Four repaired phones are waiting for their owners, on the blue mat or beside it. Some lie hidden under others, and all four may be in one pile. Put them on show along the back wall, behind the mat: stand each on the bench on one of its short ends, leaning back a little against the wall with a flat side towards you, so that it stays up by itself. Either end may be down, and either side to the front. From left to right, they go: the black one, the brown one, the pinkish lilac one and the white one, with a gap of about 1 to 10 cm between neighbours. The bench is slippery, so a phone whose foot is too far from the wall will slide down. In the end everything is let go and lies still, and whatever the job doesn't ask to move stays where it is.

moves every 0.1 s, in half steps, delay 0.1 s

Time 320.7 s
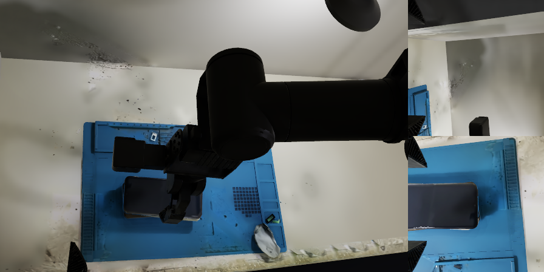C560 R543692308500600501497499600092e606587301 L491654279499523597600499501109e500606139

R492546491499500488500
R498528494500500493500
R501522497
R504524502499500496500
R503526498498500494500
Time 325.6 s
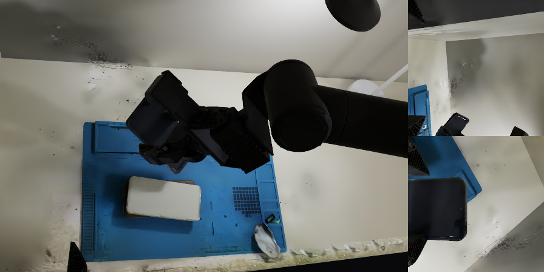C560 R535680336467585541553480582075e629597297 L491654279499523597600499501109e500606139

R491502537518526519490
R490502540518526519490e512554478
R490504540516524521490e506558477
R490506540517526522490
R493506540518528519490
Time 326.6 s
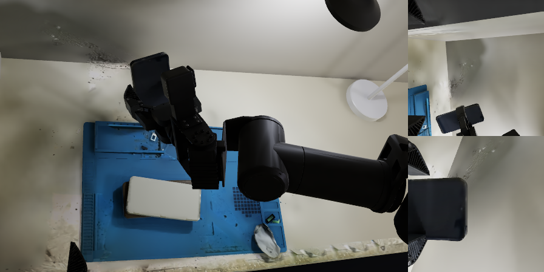C560 R530678361471549582590486540075e625620287 L491654279499523597600499501109e500606139

R491514542518526519490
R490516540516526521490
R493516543518526519490
R493518543517524518490
R491524544509514511490
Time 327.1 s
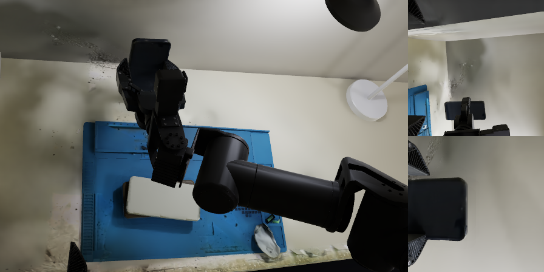C560 R528679373484529594599499517075e611629281 L491654279499523597600499501109e500606139

R491524542e447510485
R496518538
R497512521
R497512514
R494514513
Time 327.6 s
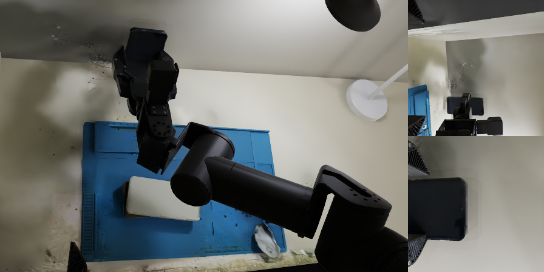C560 R526684381486528595599500515075e600631278 L491654279499523597600499501109e500606139

R497516514
R498514511
R498512508
R497512507
R496512508
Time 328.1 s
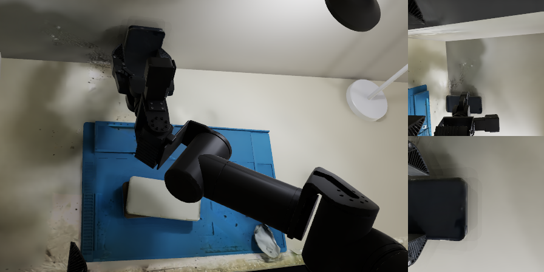C560 R526687384486529595599500515075e595631277 L491654279499523597600499501109e500606139

R498506508499496498490
R498504504
hold
hold
hold
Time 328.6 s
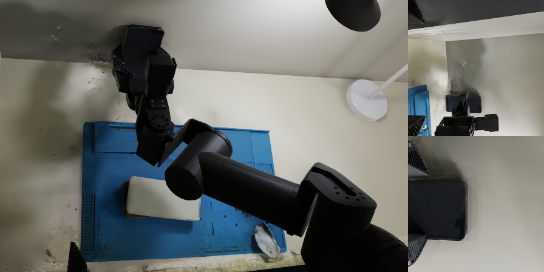C560 R526688385484529594599500516075e594630278 L491654279499523597600499501109e500606139

R500502500500500500517
R500502500500500500517
R500502500500500500515
R499500498500500500507
hold
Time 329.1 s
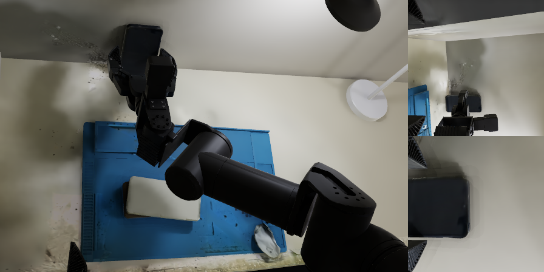C560 R526688385484529594599499516091e595630278 L491654279499523597600499501109e500606139

hold
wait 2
R503492476495496496500
R509486451493492493500
R510482446488482486500
R507488445482476481500
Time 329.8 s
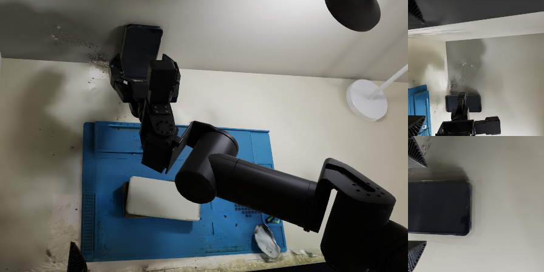C560 R527687376481536591597495523092e606628282 L491654279499523597600499501109e500606139

R510482450482474481500
R510484450484474479500
R515488450483474478500
R515488450483474478500
R514488452484474479500e544466512
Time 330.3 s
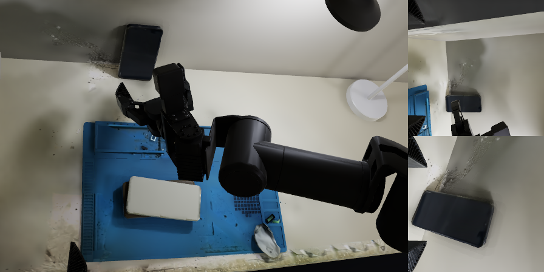C560 R530685362470556577587483546092e623619288 L491654279499523597600499501109e500606139

R513492451482474481500e535470510
R516492451481476479500
R515490454484476479500
R515492454484474479500
R517498450481474479500
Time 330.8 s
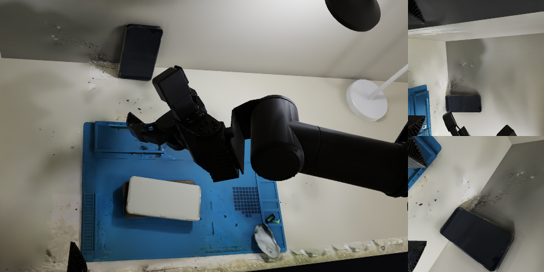C560 R534686348467574558569477568092e630609292 L491654279499523597600499501109e500606139

R517496453483476478500
R518496455483476478500
R516500451483474478500
R515500454484474479500e486478512
R516502451482474481500e481482510
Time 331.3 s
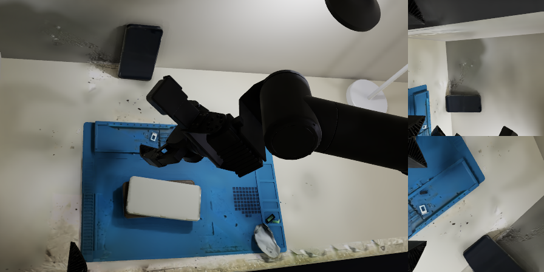C560 R539687334472589537546479586092e628600296 L491654279499523597600499501109e500606139

R514504452481476479500
R515504454483476478500
R517506453483476478500
R520508453483476478500
R518510455483476478500
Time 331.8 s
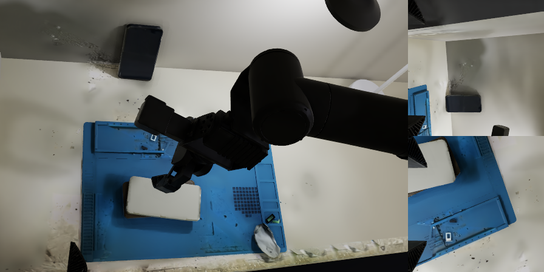C560 R543689320485598515523489597092e621595299 L491654279499523597600499501109e500606139

R517512457484476479500
R515512464486480483500
R511510473490484485500
R510510479493490490500e476472507
R508510483497496495500e486472504
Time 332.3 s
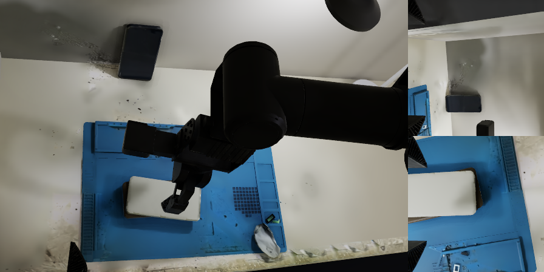C560 R546692310496600501506499600092e612591301 L491654279499523597600499501109e500606139

R512508492499496496500
R508508490
R504506488499498498500
R505508485498498497500
R506510484e489490502
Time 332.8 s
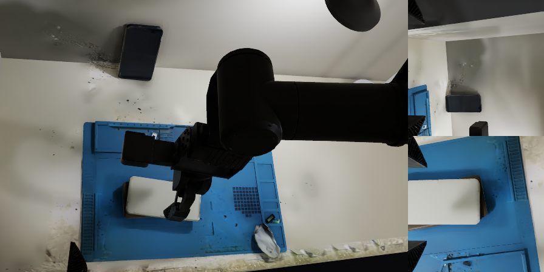C560 R547693308499600501503499600092e611588301 L491654279499523597600499501109e500606139

R504510488496498498500e491486501
R504502499
hold
hold
hold
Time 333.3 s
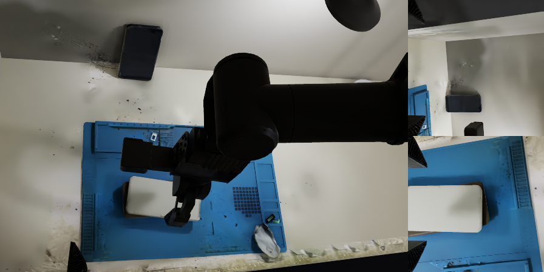C560 R548694306500600499503501600092e608587301 L491654279499523597600499501109e500606139

R488516501501500497500
R475530502
R481542496499498496500
R492540496
R497534495499500496500
R499520496
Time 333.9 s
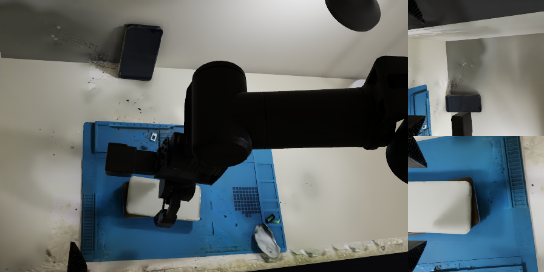C560 R544702307503600500502500600092e602591300 L491654279499523597600499501109e500606139

R499516496
R502518499
R502520496
R502518496499500498500
R501518497
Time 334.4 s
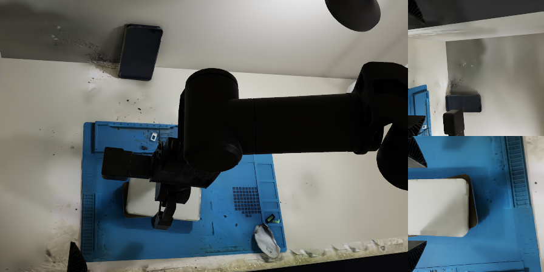C560 R544706307504600500502500600092e600593299 L491654279499523597600499501109e500606139

R501518497501500497500
R502514496
R499508496
R501504497
hold
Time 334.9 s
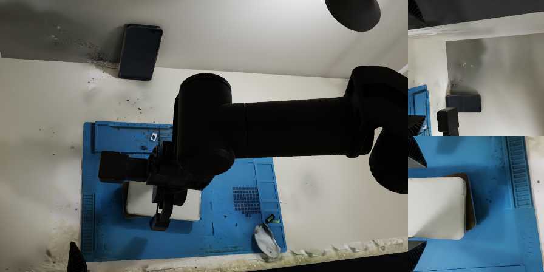C560 R544708307505600501502499600092e599594299 L491654279499523597600499501109e500606139

hold
hold
hold
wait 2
R501500502499500498460
R501500502499500498460
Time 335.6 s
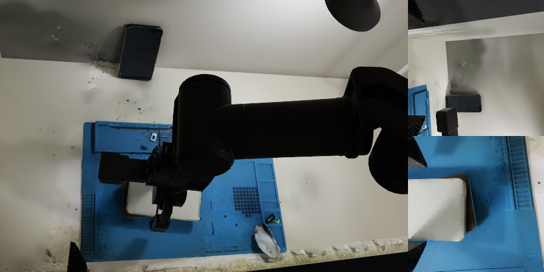C560 R544708307506600500502500600085e599595299 L491654279499523597600499501109e500606139

R500498500500500500460
R500498500500500500460
R497498499498500501460
R497498499498500501460
R499484503
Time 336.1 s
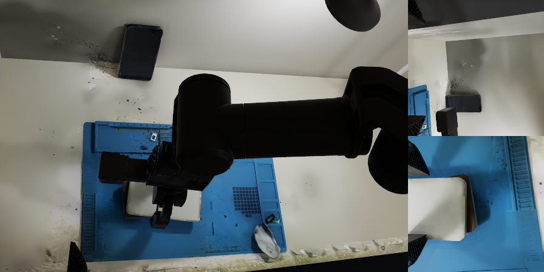C560 R544708306505600499502501600076e600594299 L491654279499523597600499501109e500606139

R501470502
R501434509502508511490
R503408515503514522490
R513400534503518529490
R519404543504520531490
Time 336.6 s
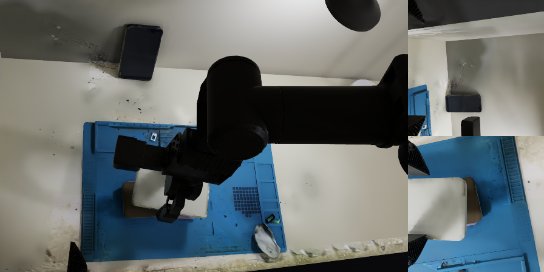C560 R545692309493600500510501599076e611589301 L491654279499523597600499501109e500606139

R515442531503514519490
R505478511500504507490e528500496
R497498495
R497502495
hold
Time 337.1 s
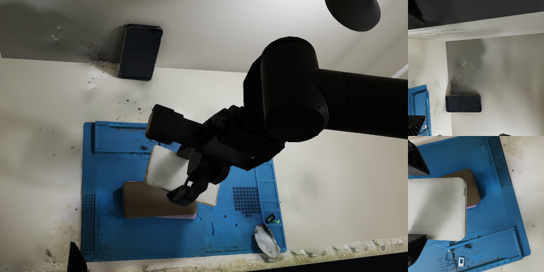C560 R547685313485599502516501599076e626586300 L491654279499523597600499501109e500606139

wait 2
R518496519508510509490
R538494540518522517490
R553494544519526518490
R550496539518524519490
R548494543519524521490
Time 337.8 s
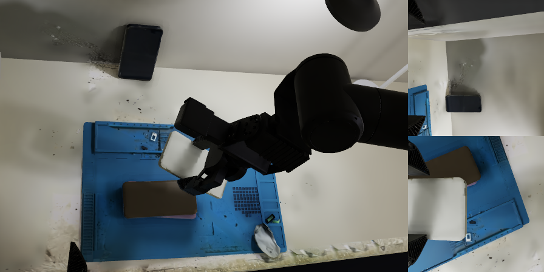C560 R555683322474595519532490594076e641588295 L491654279499523597600499501109e500606139

R550496543519526521490
R548496543518526519490
R548496543518526519490
R546496544519524518490e560526446
R549498545519524518490e553526446
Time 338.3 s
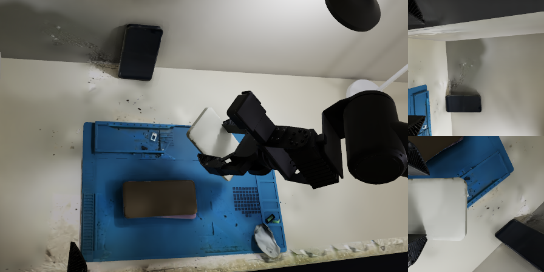C560 R567681336464583543555481581076e659592283 L491654279499523597600499501109e500606139

R546500544518526519490
R546502544518526519490
R544502545518526519490
R548504547518526519490
R548506547518524519490
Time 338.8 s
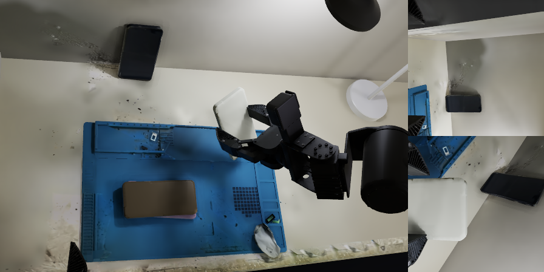C560 R577679349462566565576481563076e667598273 L491654279499523597600499501109e500606139

R548508547519526518490
R546508548518526517490
R541510547517524518490
R537506552518524519490
R537508552519526518490
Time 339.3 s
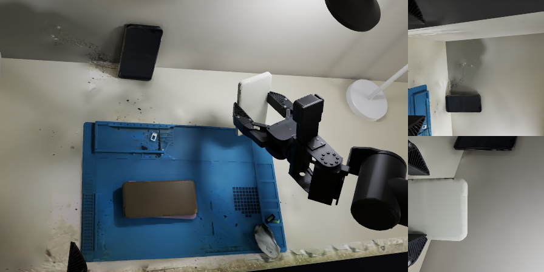C560 R588679363469546583590487541076e667605270 L491654279499523597600499501109e500606139

R535508553519526518490
R532510553518524519490
R531510558520524520490e457564497
R530510559520526520490e447570496
R527518556510516512490
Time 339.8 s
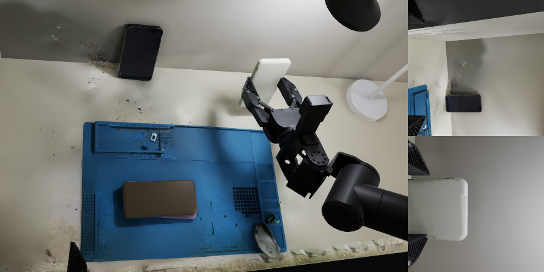C560 R596680378483525595598499517076e659616270 L491654279499523597600499501109e500606139

R523520557502506503490
R519504540
R510502537
R505508540
R508508541
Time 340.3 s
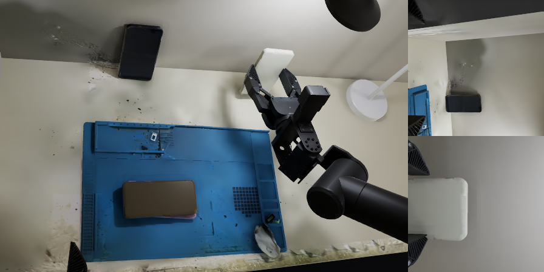C560 R600685388485525596599500515076e651623272 L491654279499523597600499501109e500606139

R503500527
R500504519
R499508520
R499508517
R500506514
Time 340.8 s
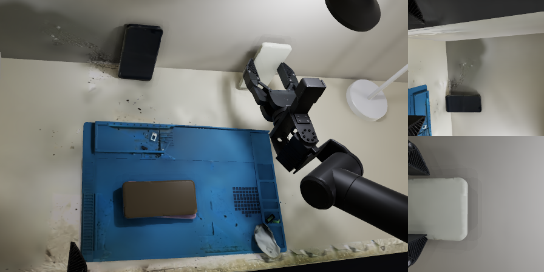C560 R600688393486524596599500515076e646625274 L491654279499523597600499501109e500606139

R500506514
R499506513
R499506513
R499504510
R500502507
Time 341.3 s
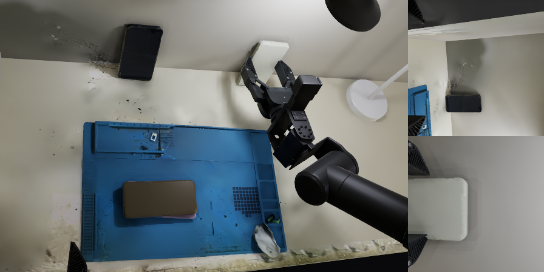C560 R600690396486524596599500515076e642627275 L491654279499523597600499501109e500606139

hold
hold
hold
hold
R499502498500500500517
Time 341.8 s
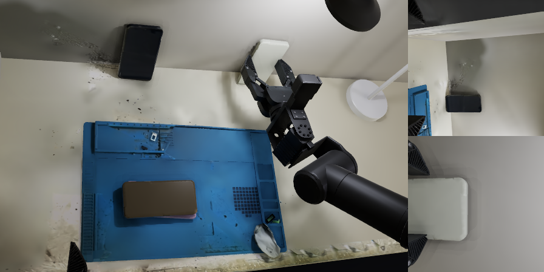C560 R600690397486523596599500515076e642627275 L491654279499523597600499501109e500606139

R499500498500500500517
R500500500500498500515
R502500499500498500506
hold
hold
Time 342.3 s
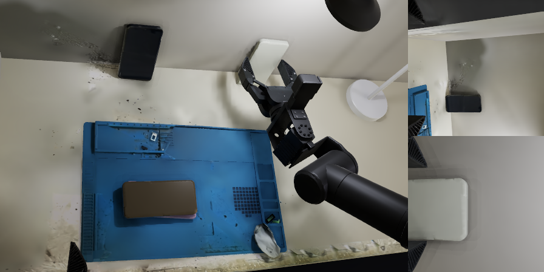C560 R601690397485524596599500515092e643626275 L491654279499523597600499501109e500606139

hold
hold
R500494471498498497500
R503488443497494495500
R497490430488484486500
R491494429483476478500
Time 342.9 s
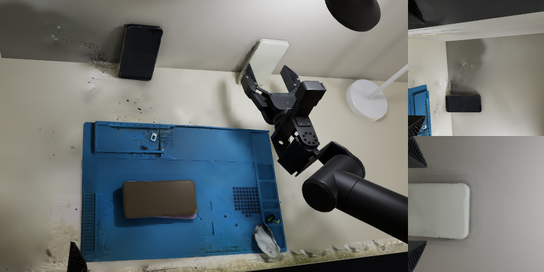C560 R600689387482529594598496520092e651622273 L491654279499523597600499501109e500606139

R481482438485472477500
R478482441486474478500
R469484439484474479500
R466488441483474478500
R464486445485472477500
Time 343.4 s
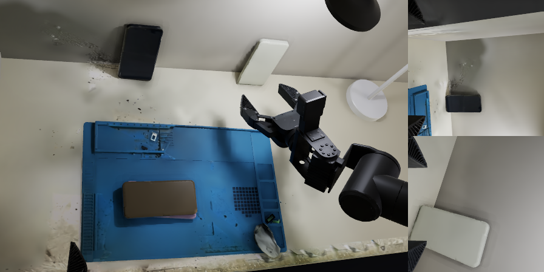C560 R595688370469549581587481545092e665608270 L491654279499523597600499501109e500606139

R460486447486472478500e518468495
R460488447486474478500e512476499
R459488448484474479500
R454490449483472478500
R456490452486474478500
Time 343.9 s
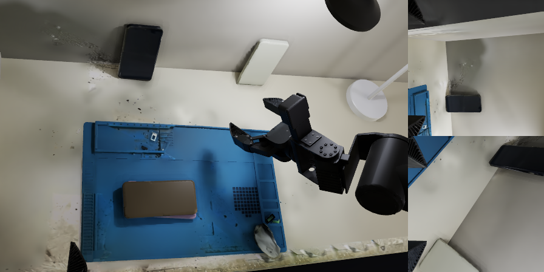C560 R585688355463568563569474568092e667601272 L491654279499523597600499501109e500606139

R451492451486474478500
R450494449485472477500
R448492450486472478500
R449492452484472479500
R451496451483472478500
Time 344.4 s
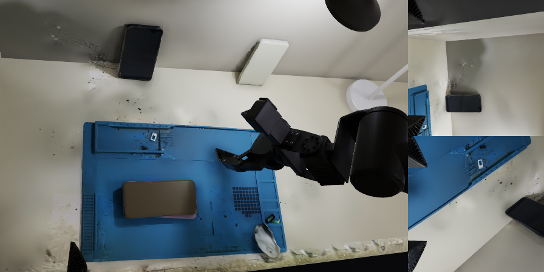C560 R574689340467584542544474586092e660598280 L491654279499523597600499501109e500606139

R449496455486474478500
R448498453486474478500e434502546
R450500454485472477500e429502545
R449500455484472479500
R448500458486474478500
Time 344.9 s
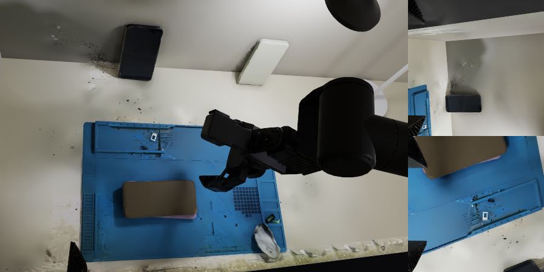C560 R563691326478595521517483597092e644596291 L491654279499523597600499501109e500606139

R452506457485474477500
R450506454485472477500
R459508460487476477500
R464506467488480482500
R472506475490484485500e426464515
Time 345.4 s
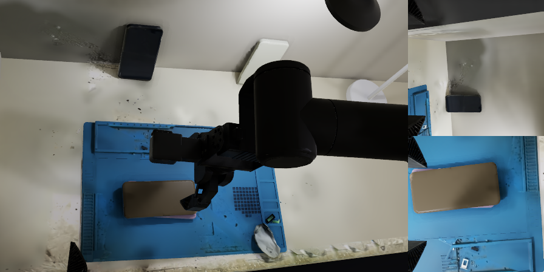C560 R552693313494600503493497600092e623593299 L491654279499523597600499501109e500606139

R486502493497490492500e454464511
R492502498502496496500
R491506494501498497500
R486508486
R488508486499498498500
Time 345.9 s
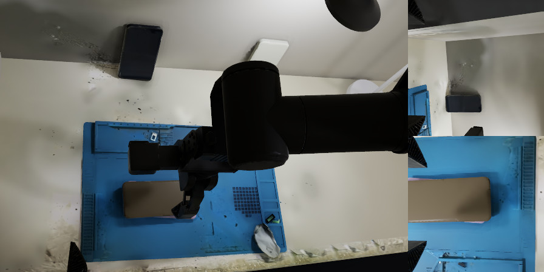C560 R549695310498600501488499599092e613590301 L491654279499523597600499501109e500606139

R491506487e478490503
R489504491499498498500e478486503
R493502500
R492504496
R495504496
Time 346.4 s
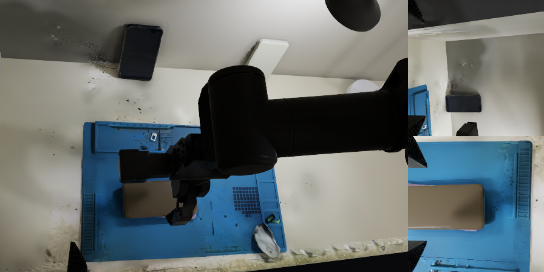C560 R547696307500600501486499599092e610589301 L491654279499523597600499501109e500606139

R496500498e491494501
hold
R499498506
R499498506
R499498503
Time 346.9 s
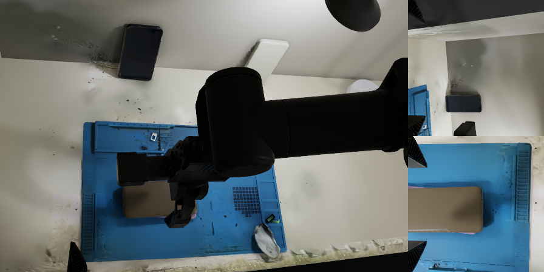C560 R546697307500600500487500599092e608589301 L491654279499523597600499501109e500606139

hold
hold
R494520502499498496500
R491538501
R493544497499498496500
R501528494
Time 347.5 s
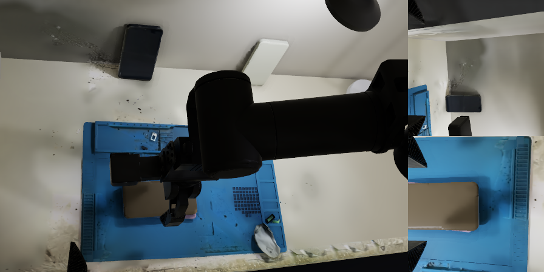C560 R545702308502600501485500599092e605591300 L491654279499523597600499501109e500606139

R501522494
R501524497499500498500
R502526496499500496500
R501522494
R502520496
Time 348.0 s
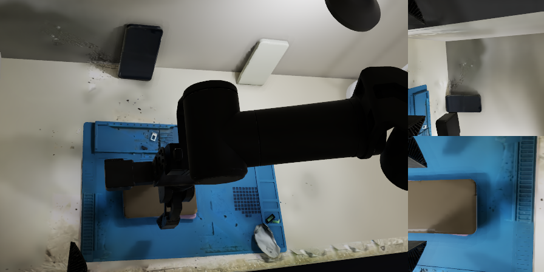C560 R545707307504600501485500599092e602594300 L491654279499523597600499501109e500606139

R503518498499498498500
R502518496
R499516496
R501512494e497518495
R502506496e499514496
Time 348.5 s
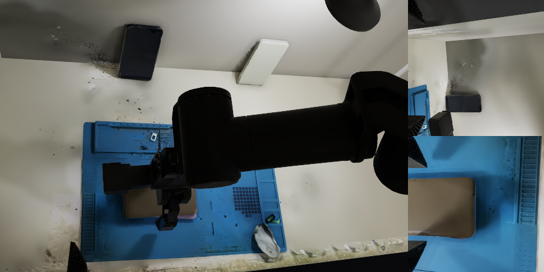C560 R545710308505600501484500599092e601595299 L491654279499523597600499501109e500606139

R501502494
R499502496
R499502496
R501502497
hold
